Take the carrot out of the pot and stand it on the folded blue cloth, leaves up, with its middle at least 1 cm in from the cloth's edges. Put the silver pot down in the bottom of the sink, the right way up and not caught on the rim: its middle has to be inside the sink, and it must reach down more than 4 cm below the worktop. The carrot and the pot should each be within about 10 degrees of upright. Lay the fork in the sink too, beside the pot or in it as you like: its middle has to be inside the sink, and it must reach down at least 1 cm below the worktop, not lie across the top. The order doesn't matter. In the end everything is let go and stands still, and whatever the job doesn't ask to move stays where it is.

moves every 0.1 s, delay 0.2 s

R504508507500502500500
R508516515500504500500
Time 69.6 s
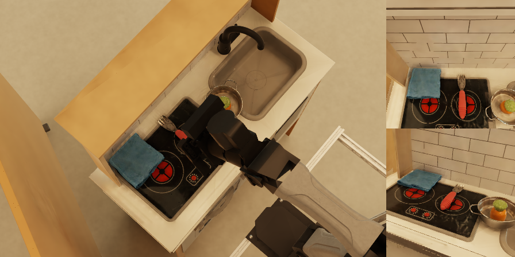C574 R509803329442568544564505577074

R514526523501506500493
R517537526500506499493
R515535521499504499500
R512532522500504500496
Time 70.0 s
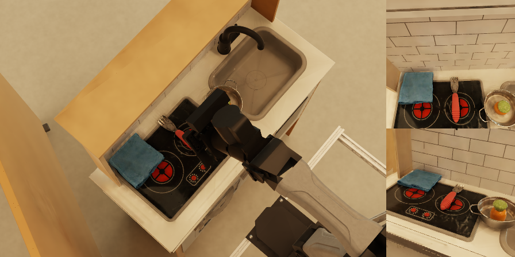C574 R511804334443566548567505574069

R511532524501504500493
R513538527501505500500
R510534519499503499500
R509536520499503499494
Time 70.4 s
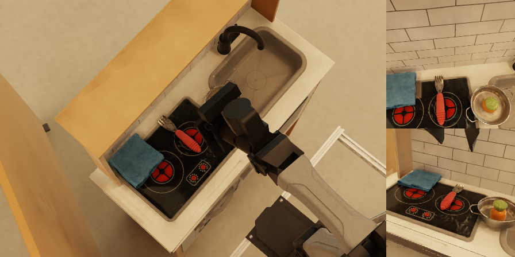C574 R517813342447566554574504568061

R509535522500503499494
R513541526500504499500
R512536519499503498500
R511534517499503499500
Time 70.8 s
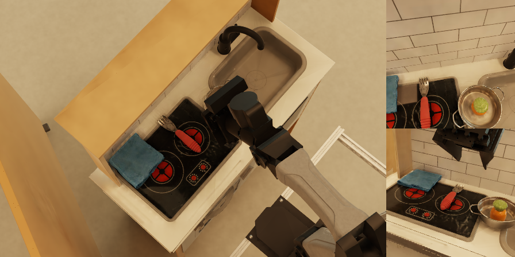C574 R521821350450565557578504563055

R508529515500502500500
R509529516499502500500
R510531513498502499500
R506525506
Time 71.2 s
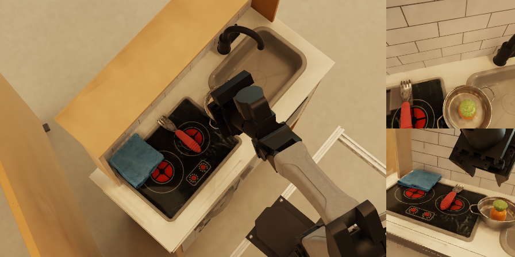C574 R524828357453564561581503559056

R505523503498500498493
R505522503498500498493
R506524503497501498500
R508526502496501498500
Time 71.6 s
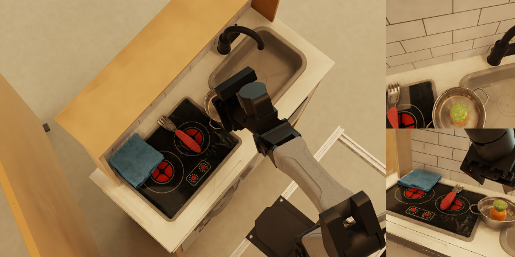C574 R526831361454563563582503557049

R508526500496501498500
R507524499496501498500
R507524499496500498500
R506523498496500498500
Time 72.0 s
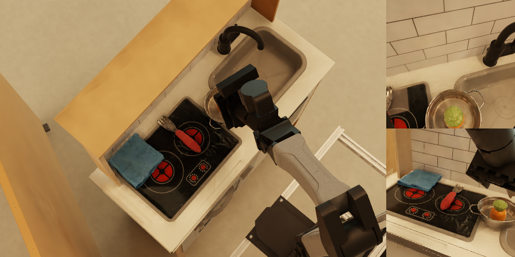C574 R527834363456563564583503555049

R506521496496500498500
R504520494496499498500
R503519493496499498500
R504519493496499497500
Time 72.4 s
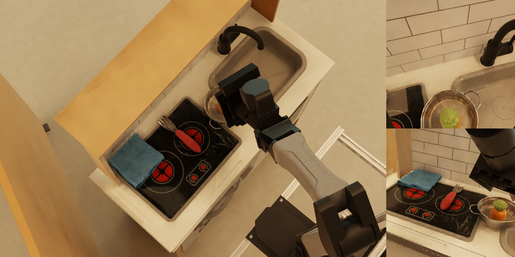C574 R528835365456562565584503554049

R504520493495499497500
R504518493495499497500
R502511495497500498500
R502504497
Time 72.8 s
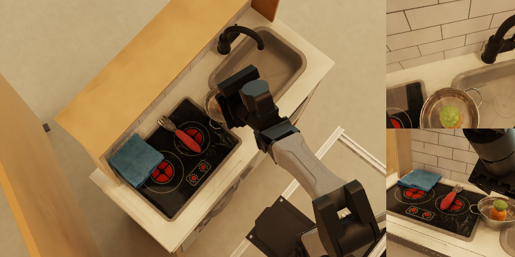C574 R528838364456564563584503555049

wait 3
R495501506
R490503514
R485507519
R483506524
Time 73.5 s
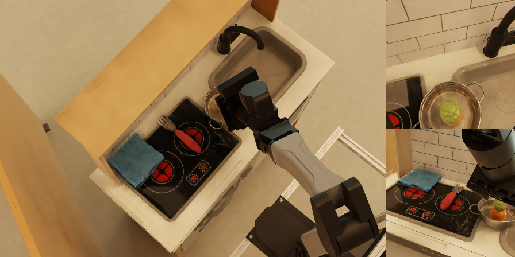C574 R529841363457566561584503555049

R483503522504500502500
R485502519505500503500
R489500515505500503500
R490499513505500503500
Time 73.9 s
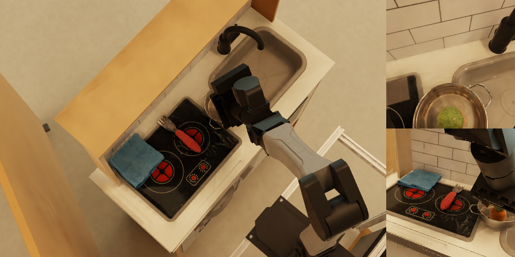C574 R526848366458570558583504555049

R492496511505500503500
R493496508504500503500
R494496506503501502500
R495497505
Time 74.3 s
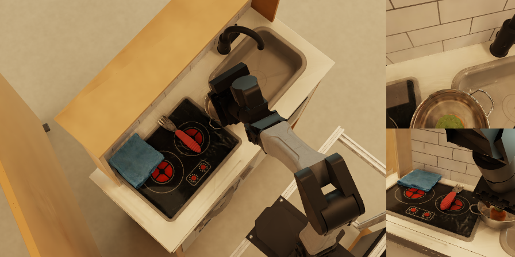C574 R525849368458568560583503555049

R496498504
R496499503
R496499502501500501468
R497498502501500501468
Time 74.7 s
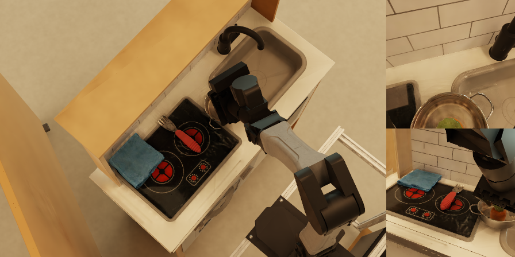C574 R525848369457567561583503555049

R498498502501500501481
R499501499500500500489
R499500500500500500489
R500500500500500500489
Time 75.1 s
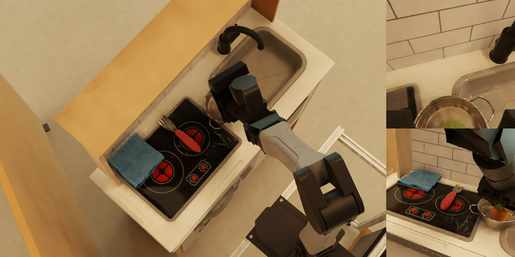C574 R524848370457566562583503555028

R500492500
R501485500
R500476499
R498467497
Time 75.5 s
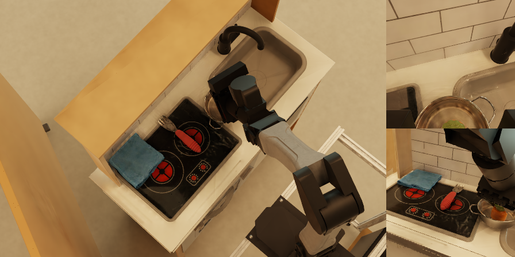C574 R524848370457566562583503555028

R495460495
R492458493
R495468494
R499480496
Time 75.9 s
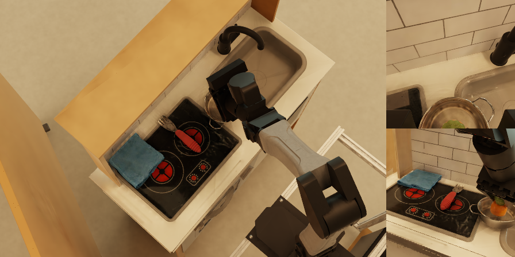C574 R523843369457566561583504555028

R504489497
R504490499
R502489500
R502488501
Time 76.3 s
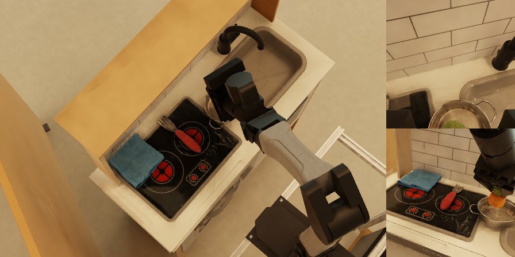C574 R521839367456566561583504556028

R501487502
R501488502
R500492502
R500498501
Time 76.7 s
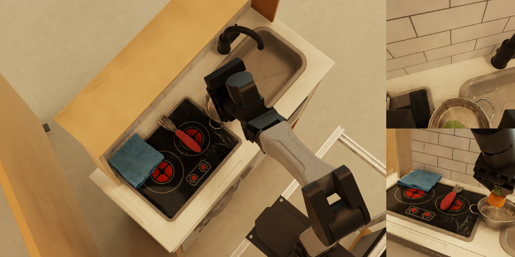C574 R522838367457567561583503555028

R500502500
R500503500
R500502500
R500502500
R500502500
R500502500
R500502500
R500502500
hold
R491502492499497500490
R482502484499495500490
R473502476499492500490
R466502469499491500490
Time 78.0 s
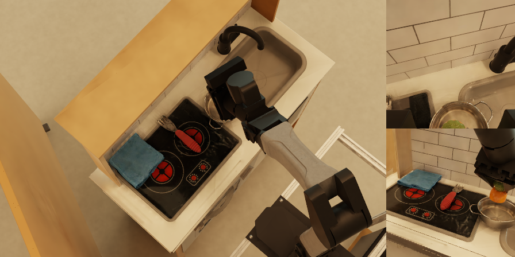C574 R521836367456565562583503556028

R472502471499492500490
R473502471500493500490
R474502471500494500490
R470502469500493499490
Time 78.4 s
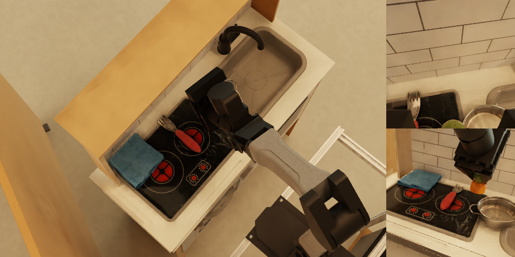C574 R510836359450565556576503564028

R478502476500495500490
R477502478500496500490
R475503479500496500490
R471503479500496500490
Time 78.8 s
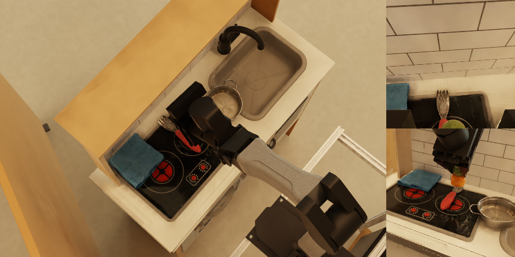C574 R500836350445565552570503571028

R463503476499494500490
R461503478499495500490
R470504484500497500490
R471505483500497499490
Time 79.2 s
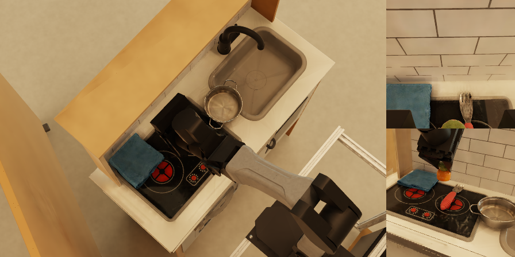C574 R490836343442565548566503575028

R473506483499497499490
R478505488
R480508488499498500490
R485512490499499499490
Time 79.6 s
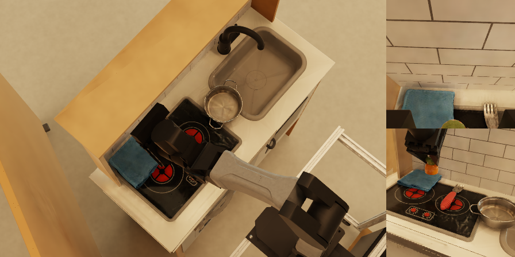C574 R480836337439565545562503579028

R485514492500499499490
R486514493
R488512496
R489508500
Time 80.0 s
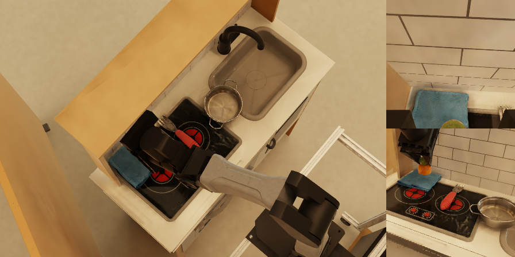C574 R476839334439567543560503580028

R490508501
R491506500
R492508500501499502490
R493509500
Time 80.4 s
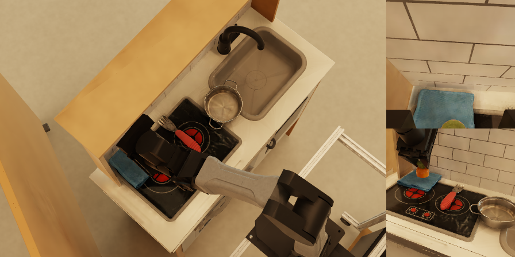C574 R474841333440567543560502580028

R494511500
R495510499
R497508498
R498507498
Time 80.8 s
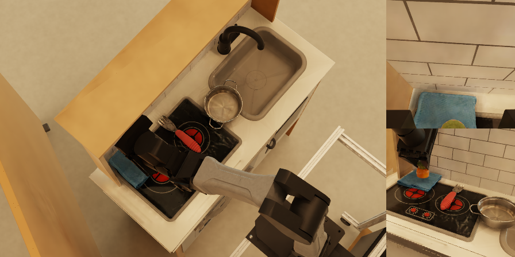C574 R472843334439566544560502580028

R498507498
R498508497500499500524
R499508497500499500524
R499508497500499500520
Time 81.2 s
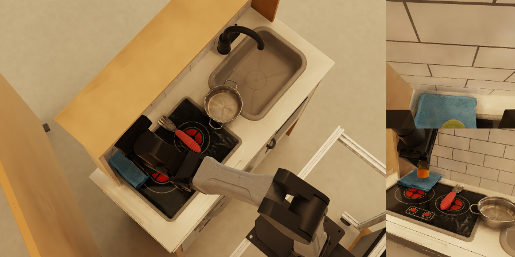C574 R472843334439566544560503580030

R501508497
R502507498
R502504499
hold
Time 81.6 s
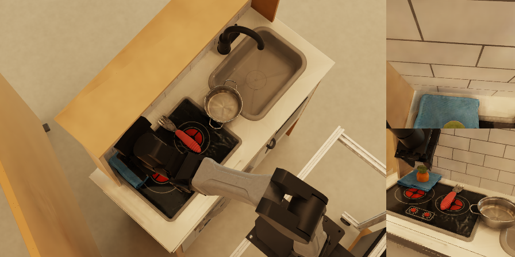C574 R471844333438565544559503580052

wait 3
R506493495
R512485491
R524477492500502498500
R534467496501505496500
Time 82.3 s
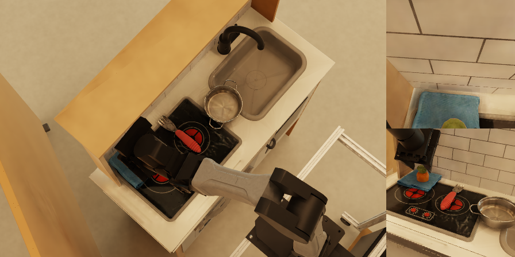C574 R472845333439566543559503580052

R539471509502509493494
R544484520502512490494
R543498523501513487500
R546503527500515485496
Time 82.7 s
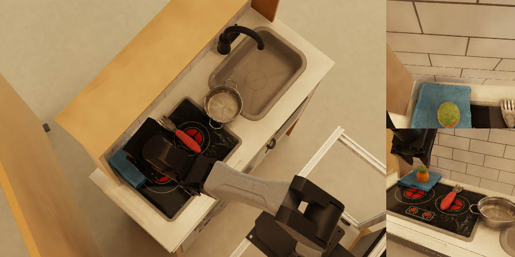C574 R478839331440566545560501580048

R544499528501515485495
R537495526501513488500
R536494529501513488500
R538497530500514486495
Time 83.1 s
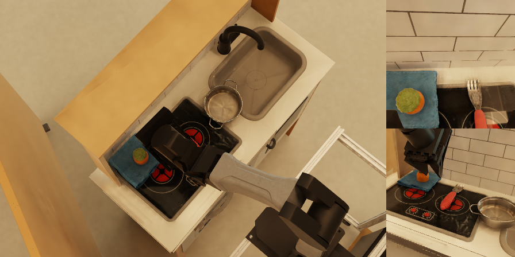C574 R491841339457574552571492570042

R535499526500513487500
R535500524500512487495
R532499520499511488500
R528497519499510489500
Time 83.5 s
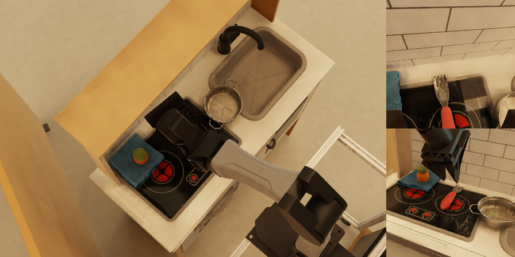C574 R500841347472577557579485560037

R524495518500509491500
R521494515500507493500
R518495512500506494500
R515494511500506494500
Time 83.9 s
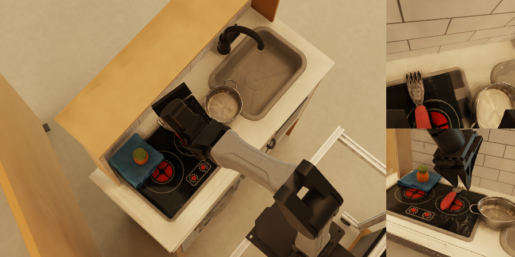C574 R507842352484580558582478553034

R513494510500505495500
R512494510500505495500
R513494510500505496500
R513494511501505496500
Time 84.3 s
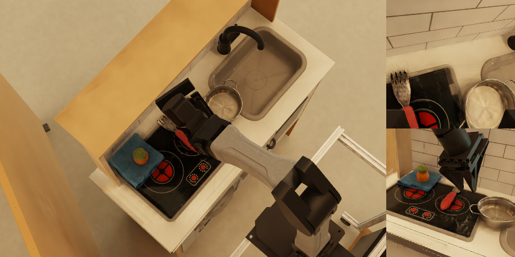C574 R511843354490581558583475550034

R510493508501504497500
R507493507501503498500
R504492505501502498500
R504492506
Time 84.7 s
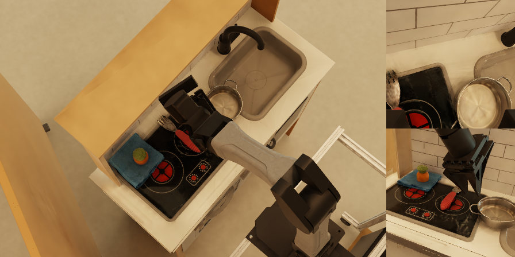C574 R513843356493582557584473548034

R503492506
R503493505
R503494504
R503497502
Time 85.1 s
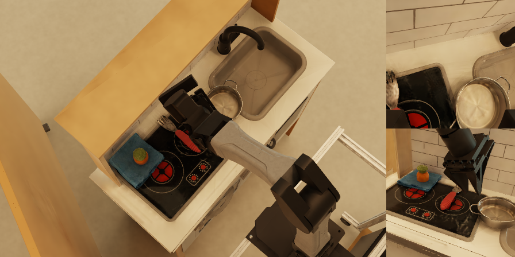C574 R513843356494582558583472548034

R503499501
hold
hold
hold
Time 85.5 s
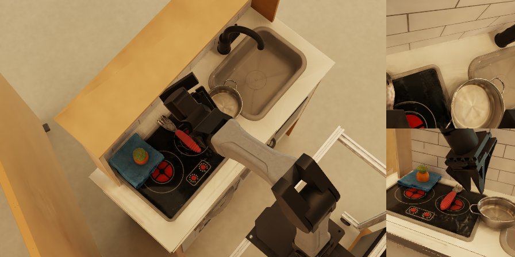C574 R514842357496581558584471546034

hold
R498507505501501501500
R498513511502501502500
R498518515503502503500
R497518516504502503500
R497517512504501503500
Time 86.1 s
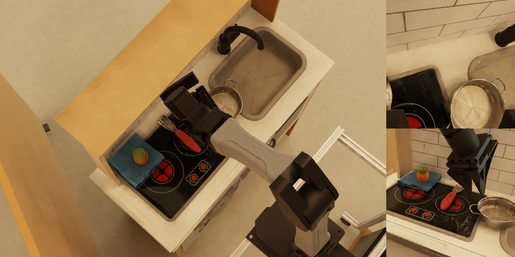C574 R515843358497581558584471545034

R497516508503500502500
R499515506
R500513507502500501500
R500512505
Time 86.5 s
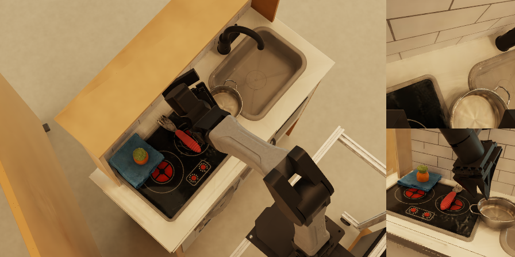C574 R514847362496579561586472543034

R501513504502500501500
R501514504
R501513503
R502511502
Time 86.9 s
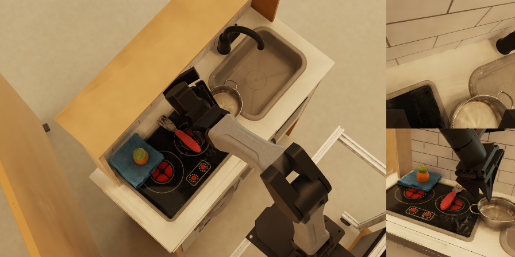C574 R513849365495578562587472542034

R502508500
R501506499
R502506498
R502506498
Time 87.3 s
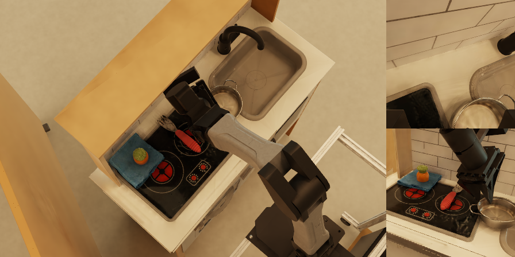C574 R513850366495578563587472541034

R502505498
R501503499
hold
hold
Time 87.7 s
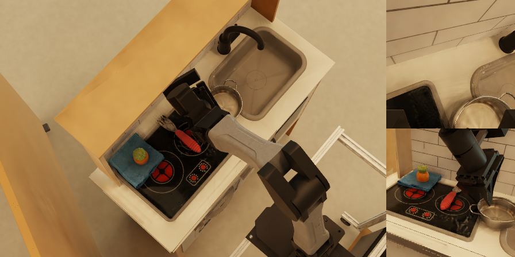C574 R514852365495578562586472542034

hold
hold
hold
R500500499500500500466
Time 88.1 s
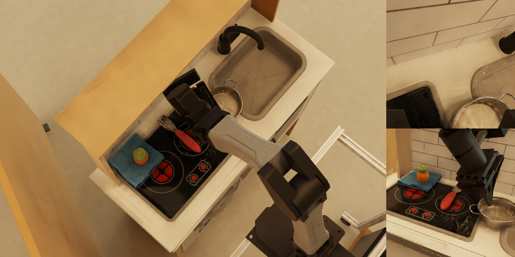C574 R513852365495578563586472542034

R500500499500500500466
R500500499500500500480
hold
hold
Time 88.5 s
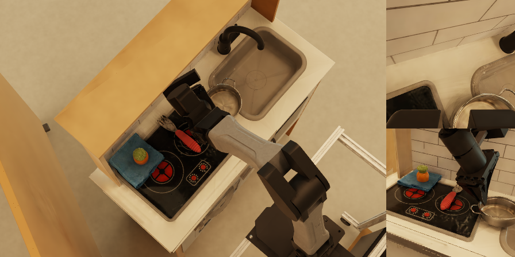C574 R514852365495578563586472542003

hold
R501491502
R502484503
R506478508
R509473513
R506473513
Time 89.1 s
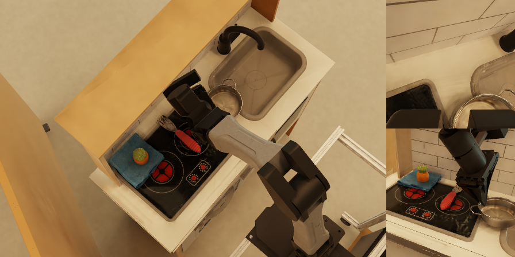C574 R514852365496578562586471542003

R501476509502499502498
R496479504502498502498
R495480502502498503498
R494480503502498503498
